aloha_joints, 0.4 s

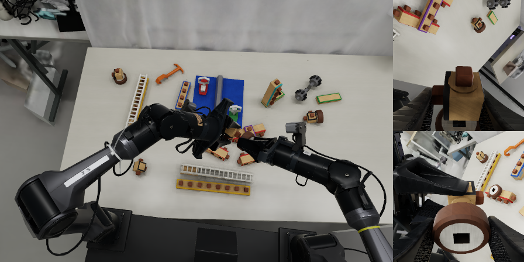R joints 14 60 -39 77 49 -42, 222 -77 315, 40 85 -34, 45 -50 -74, 51. L joints -43 84 -73 -29 43 -80, 245 -33 306, 25 -70 -67, 67 -37 64, 42. Camera -38 35 950, 39 3 -92, 11 -99 2
[-0.757, 1.467, -1.280, -0.514, 0.755, -1.388, 0.42, 0.250, 1.040, -0.674, 1.352, 0.848, -0.732, 0.51]

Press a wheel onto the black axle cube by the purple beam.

[-0.757, 1.467, -1.280, -0.514, 0.755, -1.388, 0.00, 0.274, 1.058, -0.676, 1.368, 0.818, -0.743, 0.11]
